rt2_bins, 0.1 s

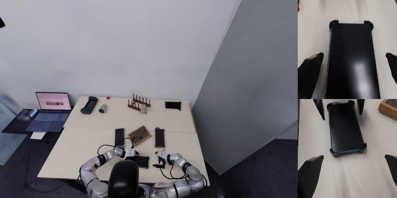R 237 -139 92, 19 79 -59, 96 -26 -3, 82. L 250 -7 51, -10 -80 -59, -99 11 3, 82. Camera -101 -68 1036, 70 -3 -71, -2 -100 2

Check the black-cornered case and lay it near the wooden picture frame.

0 128 126 127 128 127 127 0 128 127 127 128 128 128 0
